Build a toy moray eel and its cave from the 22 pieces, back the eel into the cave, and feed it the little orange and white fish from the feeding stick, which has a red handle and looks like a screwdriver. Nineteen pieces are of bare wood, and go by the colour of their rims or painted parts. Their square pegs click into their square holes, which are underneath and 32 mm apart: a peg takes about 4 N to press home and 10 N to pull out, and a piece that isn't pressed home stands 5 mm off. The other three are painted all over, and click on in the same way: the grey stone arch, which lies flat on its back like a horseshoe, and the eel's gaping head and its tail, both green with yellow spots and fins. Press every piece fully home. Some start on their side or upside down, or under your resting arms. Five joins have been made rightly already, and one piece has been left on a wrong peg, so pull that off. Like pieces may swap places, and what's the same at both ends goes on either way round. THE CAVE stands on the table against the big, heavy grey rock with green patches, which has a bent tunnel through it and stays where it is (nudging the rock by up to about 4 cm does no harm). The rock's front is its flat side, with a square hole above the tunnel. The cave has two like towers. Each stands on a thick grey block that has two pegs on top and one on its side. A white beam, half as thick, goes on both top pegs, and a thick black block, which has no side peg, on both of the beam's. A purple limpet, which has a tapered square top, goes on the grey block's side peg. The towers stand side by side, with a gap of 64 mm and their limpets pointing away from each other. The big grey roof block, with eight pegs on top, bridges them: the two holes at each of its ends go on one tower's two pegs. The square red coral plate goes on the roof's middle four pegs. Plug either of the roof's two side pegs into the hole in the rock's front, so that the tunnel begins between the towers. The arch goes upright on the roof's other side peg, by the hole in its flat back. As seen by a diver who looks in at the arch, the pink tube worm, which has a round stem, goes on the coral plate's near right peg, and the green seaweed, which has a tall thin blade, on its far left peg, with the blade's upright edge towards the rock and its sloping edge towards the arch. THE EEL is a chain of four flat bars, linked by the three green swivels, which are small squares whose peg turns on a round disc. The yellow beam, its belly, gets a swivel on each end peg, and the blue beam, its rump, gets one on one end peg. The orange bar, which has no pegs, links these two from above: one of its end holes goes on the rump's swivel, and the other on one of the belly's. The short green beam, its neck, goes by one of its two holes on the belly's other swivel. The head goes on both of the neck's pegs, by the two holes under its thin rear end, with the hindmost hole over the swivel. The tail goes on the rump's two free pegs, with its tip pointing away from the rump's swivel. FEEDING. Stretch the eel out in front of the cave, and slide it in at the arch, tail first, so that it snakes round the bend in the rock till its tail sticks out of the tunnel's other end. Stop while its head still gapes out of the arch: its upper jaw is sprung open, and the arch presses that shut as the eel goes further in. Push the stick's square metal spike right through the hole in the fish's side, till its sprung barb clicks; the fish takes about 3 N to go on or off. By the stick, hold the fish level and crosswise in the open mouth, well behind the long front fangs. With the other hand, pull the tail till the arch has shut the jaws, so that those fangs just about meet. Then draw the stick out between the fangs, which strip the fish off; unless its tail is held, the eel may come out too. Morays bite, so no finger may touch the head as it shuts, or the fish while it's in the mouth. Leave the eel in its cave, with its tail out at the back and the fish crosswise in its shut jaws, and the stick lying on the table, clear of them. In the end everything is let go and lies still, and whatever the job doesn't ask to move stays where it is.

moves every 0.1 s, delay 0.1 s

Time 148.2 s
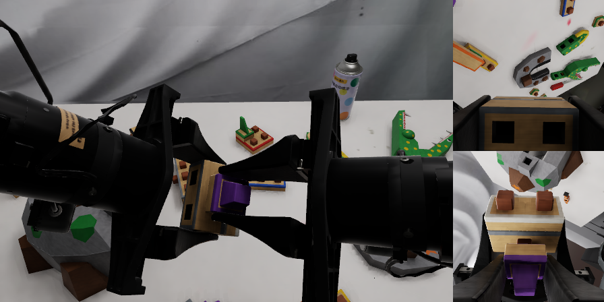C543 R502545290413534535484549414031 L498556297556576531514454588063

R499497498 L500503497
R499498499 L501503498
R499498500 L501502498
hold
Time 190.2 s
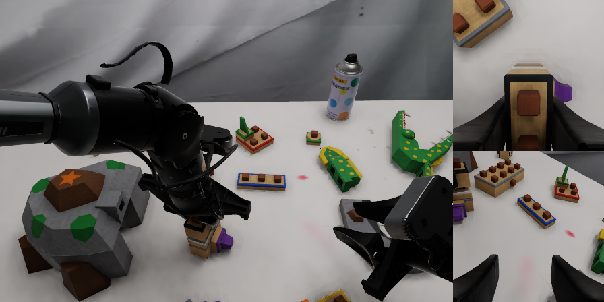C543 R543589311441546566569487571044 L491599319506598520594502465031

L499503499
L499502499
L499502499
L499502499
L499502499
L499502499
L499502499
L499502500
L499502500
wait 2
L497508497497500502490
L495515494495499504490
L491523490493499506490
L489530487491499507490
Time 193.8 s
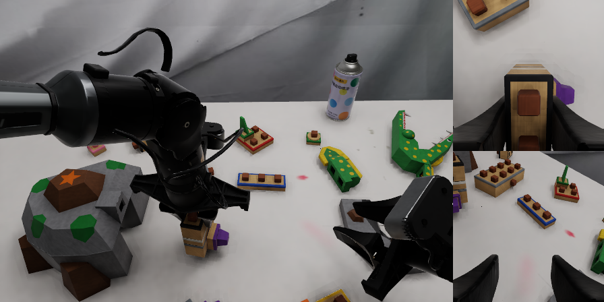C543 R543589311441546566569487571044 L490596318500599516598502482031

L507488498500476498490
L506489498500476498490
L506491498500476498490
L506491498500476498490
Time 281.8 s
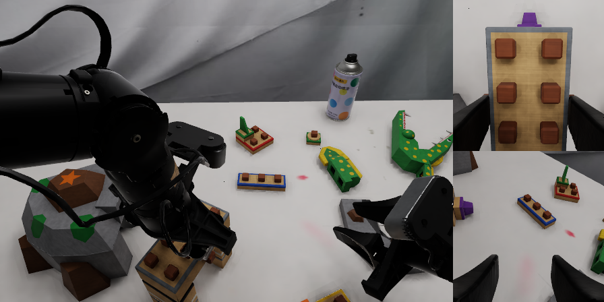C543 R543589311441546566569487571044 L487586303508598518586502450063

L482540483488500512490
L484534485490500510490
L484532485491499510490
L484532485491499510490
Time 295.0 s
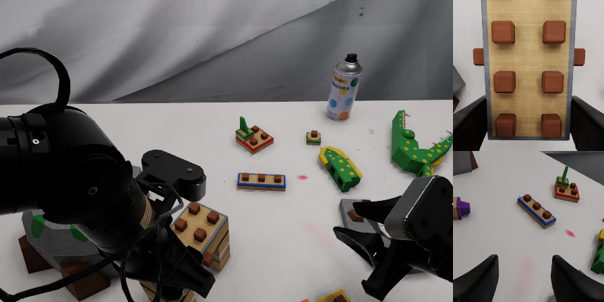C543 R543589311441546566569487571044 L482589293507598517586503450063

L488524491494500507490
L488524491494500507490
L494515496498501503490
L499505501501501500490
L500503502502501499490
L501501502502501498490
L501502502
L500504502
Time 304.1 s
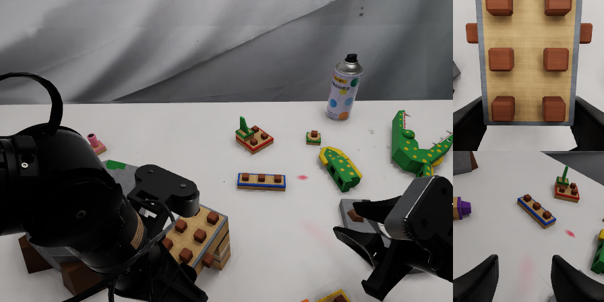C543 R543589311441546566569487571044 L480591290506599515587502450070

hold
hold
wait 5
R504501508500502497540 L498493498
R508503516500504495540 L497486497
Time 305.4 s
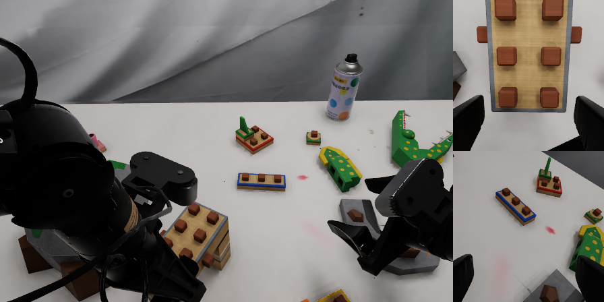C543 R548590321451552571573480565086 L479584289505599515587503450075

R517505538498509491500 L498486497
R518504540498509490500 L500488497
R517504541497510490500 L500492498
R516505541495510490500 L500494498
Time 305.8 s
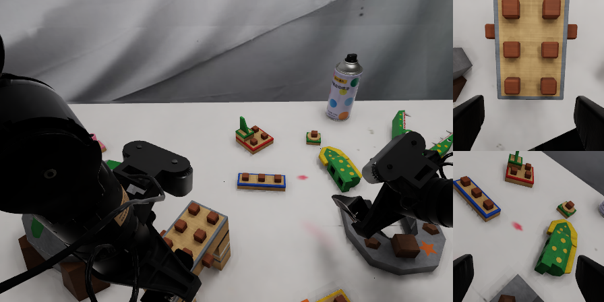C543 R553592332462556574576474559086 L479581289505599514587503450075

R515505541495510491500 L500496498
R510506542493510493500 L501496499
R504506542491510494500 L501496499
R500506541489509494500 L501496499
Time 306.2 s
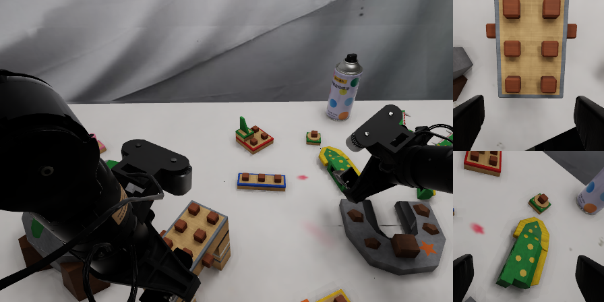C543 R557593347477564574579469552086 L479581289505599514587503450075

R496506540488509495500 L501497499
R493506540488510496500 L501498499
R491505537488510497500
R483505533486509499500
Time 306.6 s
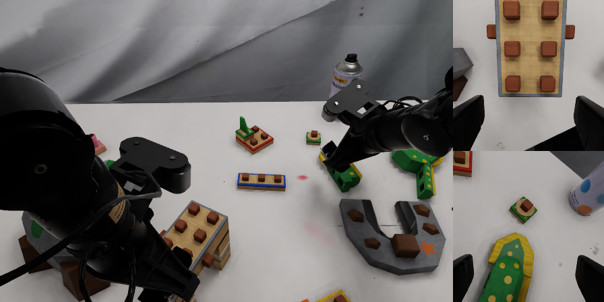C543 R555595361488573567582469548086 L479580289506599515587503450075

R475505528485507500500
R472505523485504501500
R466505516485501502500
R461505511485498504500
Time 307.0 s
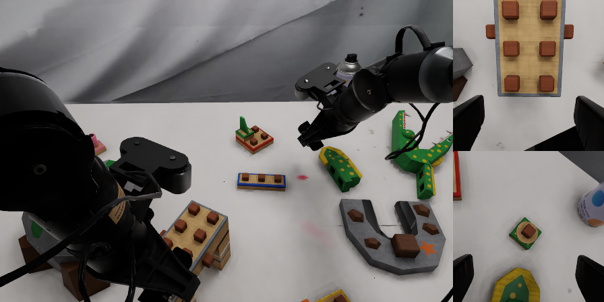C543 R547597373493583555586477546086 L479580289506599515587502450075

R458504508485497505500
R455502504486495506500
R456500501487493506500
R461499499489493505500
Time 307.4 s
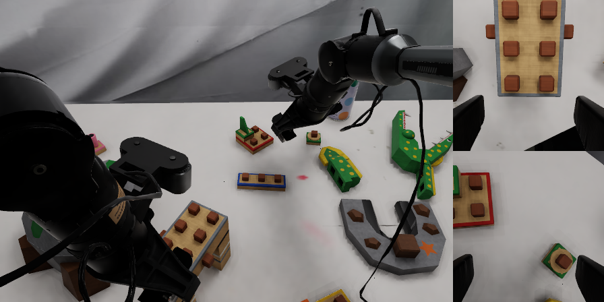C543 R535598376488589543585487551086 L479580288506599515587502450075

R470499497491494504500
R476500497493495503500
R479501497494495503500
R481500498495495503500
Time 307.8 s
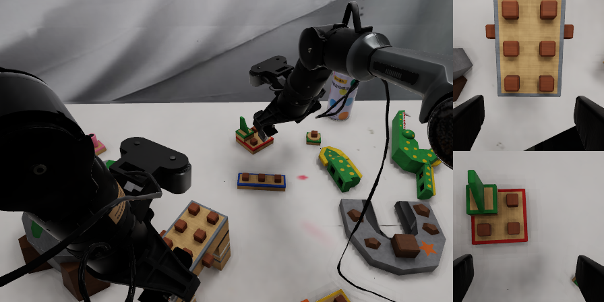C543 R525599377481592533582497557086 L479580288506599515587502450075

R482500497496496502500
R484499497497496502500
R487499497498497501500
R491501498
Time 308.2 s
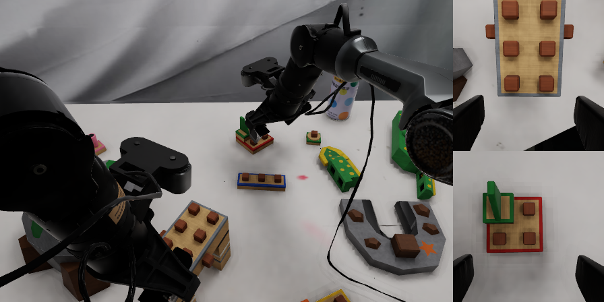C543 R522600377478593530580500559086 L479580288506599515587502450075

R493503499
R494505501
R494503500
R494500499
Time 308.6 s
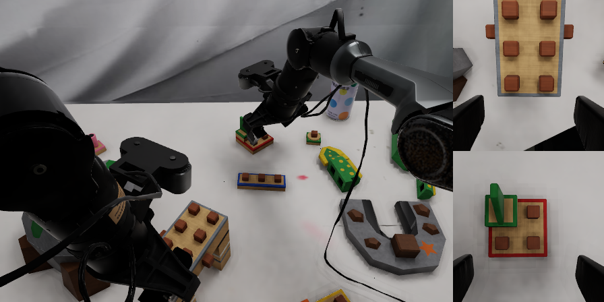C543 R521602377478593529580500560086 L479580288506599515587502450075

R495498498
R495496498
R496496498
R496497498
R496497498
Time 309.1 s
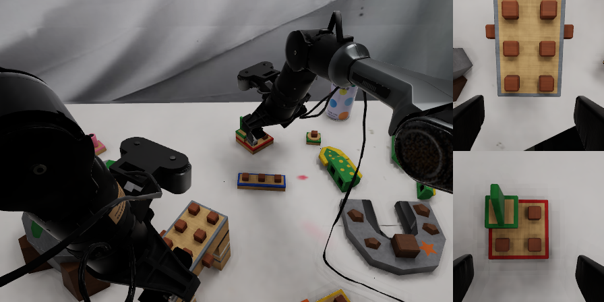C543 R520602377478593529580501560086 L479580288506599515587502450075

R497498499
R499498499
hold
hold
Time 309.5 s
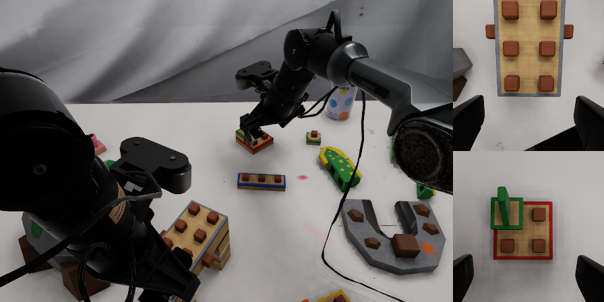C543 R519602377477593528580501561086 L479580288506599515587502450075

hold
R499508502
R497514503
R497514504
R496515505
R495512506
R495510507
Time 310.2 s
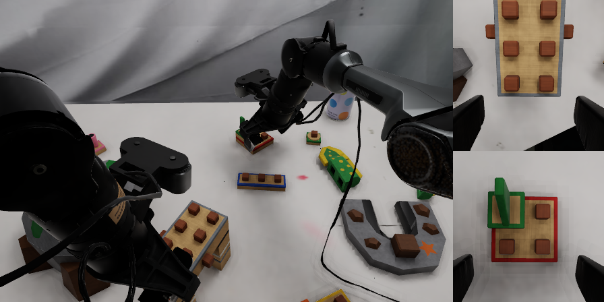C543 R519607377478594527579501561086 L479580288506599515587502450075

R495509507501500501500
R497506506
R497506505
R498507504
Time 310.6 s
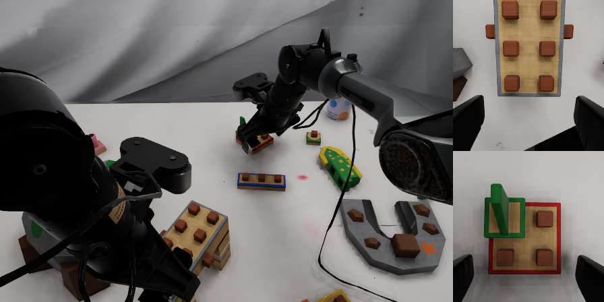C543 R518609378477593527579502561086 L479580288506599515587502450075

R498509504
R498507502
R499505501500500501491
R499502501501500501491
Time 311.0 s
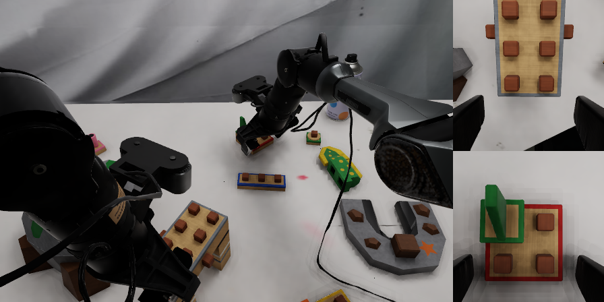C543 R517611379477593527579502561082 L479580288506599515587502450075

R499502502
R500501502
R500499502
R500500502
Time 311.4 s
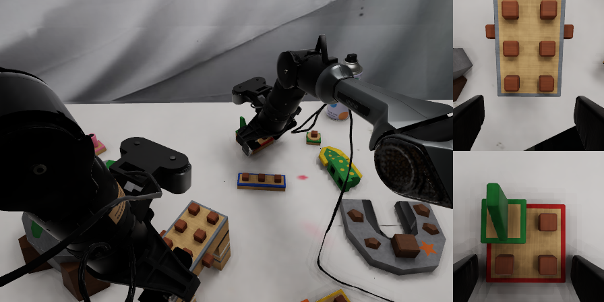C543 R517611379477593527579502561078 L479580288506599515587502450075

R500499501500500500491
R500498501500500500491
hold
hold
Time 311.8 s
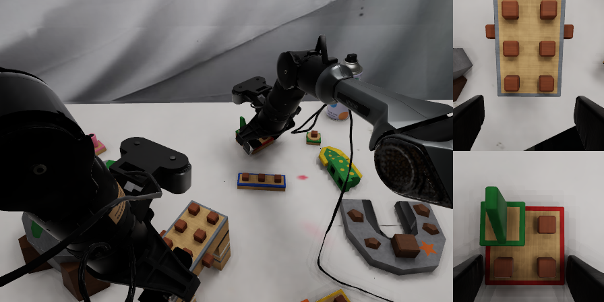C543 R517611379476593528579502561070 L479580288506599515587502450075

hold
hold
R501502499499500500482
R501503499500500500482
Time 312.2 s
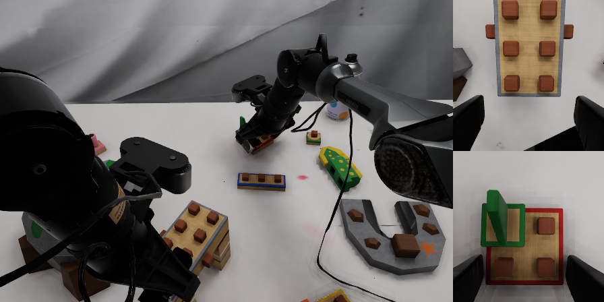C543 R517610379476593528579502561066 L479580288506599515587502450075

R501503500500500500489
R500503499500500500489
R500502499500500500489
R500502499
R501502500
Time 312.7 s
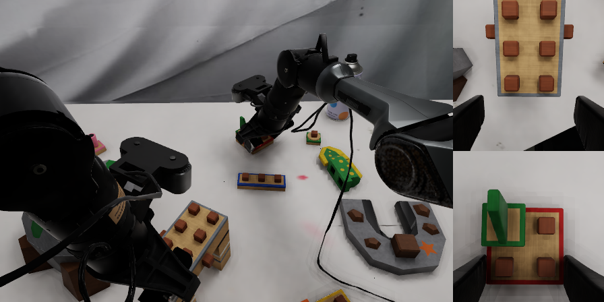C543 R517610379476593528579502561063 L479580288506599515587502450075

R501502500
R500502499
hold
R500502500
hold
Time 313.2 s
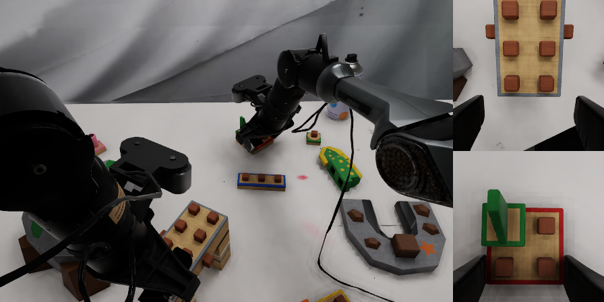C543 R517610379476593528579502561063 L479580288506599515587502450075

hold
R500491499 L496493505503500498500
R501481499 L493486511505499495500
R492477491500502499490 L488476517509499492500
R482474486501504500490 L484470521511498491500
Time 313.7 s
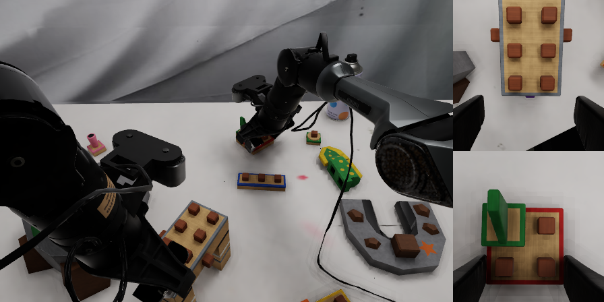C543 R517610378477594526579503561063 L478575290510598519587501451075

R477473484502504501490 L485471520511498491500
R471477480502504501490 L486476517510498493500
R469481479503505501490 L488479515509499495500
R468485477503505500490 L489479514509499495500
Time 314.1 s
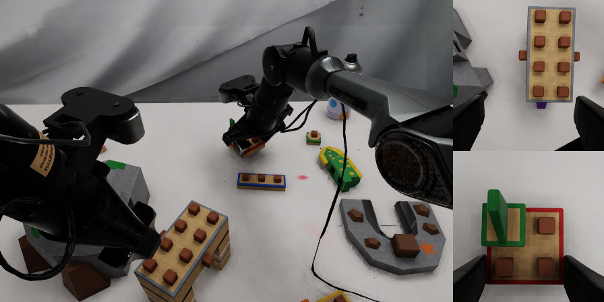C543 R510606371478594525581503558063 L473567295517594529588499452075

R475486483503504500490 L492484511507499496500
R475486482504504501490 L495487510506499497500
R474486480504504501490 L496490509505499497500
R472485477504505502490 L496490508505499497500
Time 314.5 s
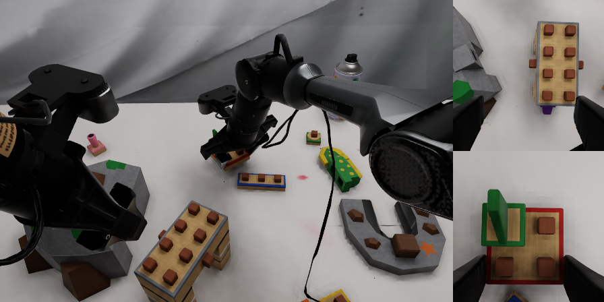C543 R501607361481595525584502555063 L471562297520591535588498453075

R476485482504503502490 L497492508504499498500
R476485480504503502490 L499495506503499499500
R476485478505503502490 L500497505
R475485476505504502490 L500498505
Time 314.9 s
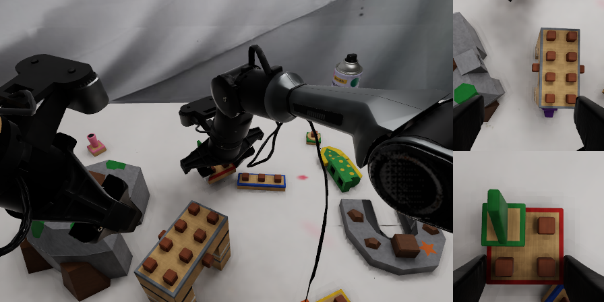C543 R493606352482595526585502552063 L470560298521590537588498453075

R477485481504503502490 L500498505
R481486484504502503490 L500498505
R485487487504502503490 L500499504
R487488490504502503490 L500499503
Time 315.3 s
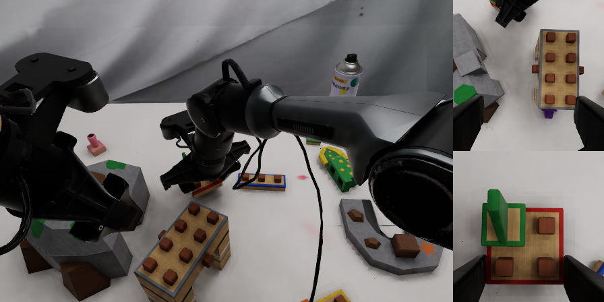C543 R487606345482595527586502551063 L470560298522590538588498453075

R488488492504502502490 L499500503
R489487494504501502490
R491486497504501502490
R494489501504501502490
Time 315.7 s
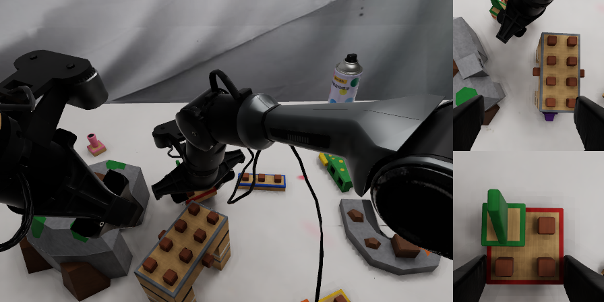C543 R484607340482594528587502549063 L470560299522590539588498453075

R496492503504501502490
R497494504504500502490
R497496504504500502490
R496495504503500502490
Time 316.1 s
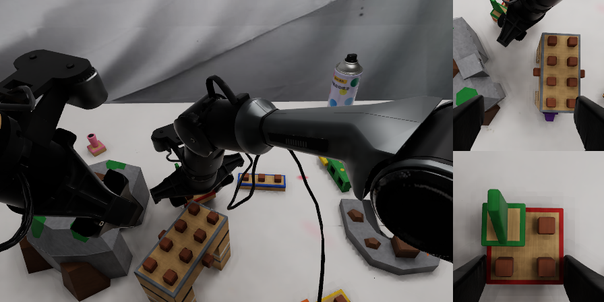C543 R484608340482594528587502549063 L470560299522590539588498453075

R496492505503500502490
R496491505503500502490
R496491504503500502490
R496491504503500502490
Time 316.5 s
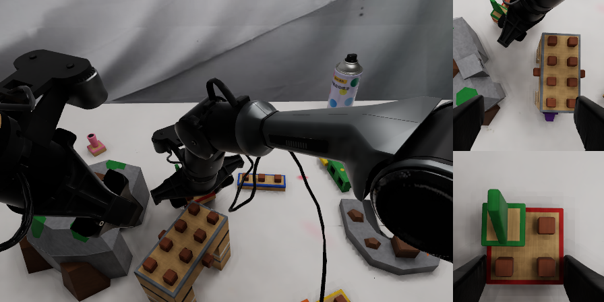C543 R484609340482594529587502549063 L470560299522590539588498453075

R497492504
R498492503
R498493503
R499494502
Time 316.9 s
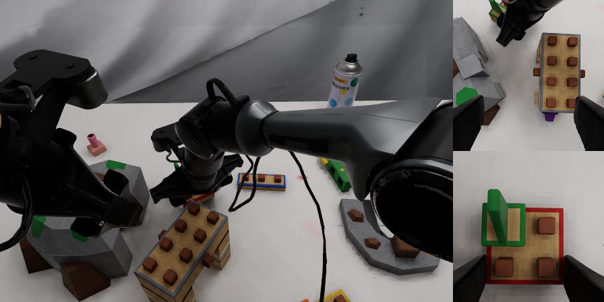C543 R484608340481593530587502549063 L470560299522590539588498453075

R499496501
R499497501
R499498500
hold
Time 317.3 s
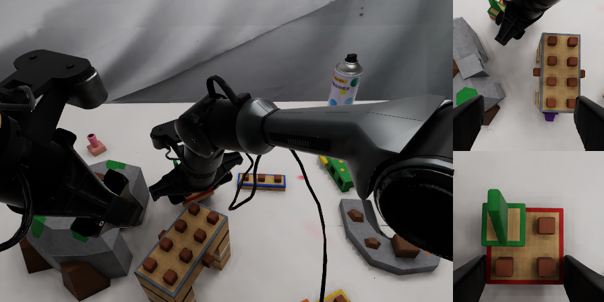C543 R483607341480593531587502549063 L470560299522590539588498453075

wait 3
R500503500
R500506501
R500509501
R501509500
R502511499
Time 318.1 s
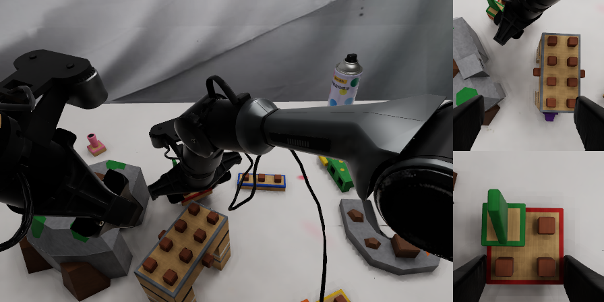C543 R483607341479592532587503549063 L470560299522590539588498453075

R502513498
R502514499
R502514499
R502514498
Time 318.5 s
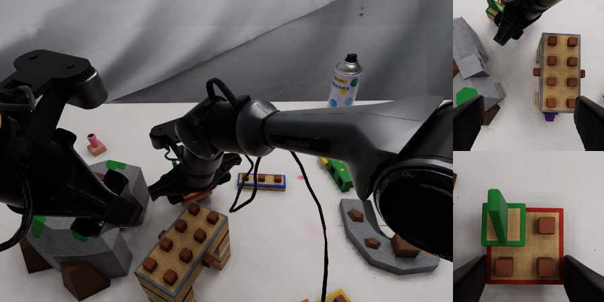C543 R483607341479592532587503549063 L470560299522590539588498453075

R503512498
R503511498
R503510498
R503510498
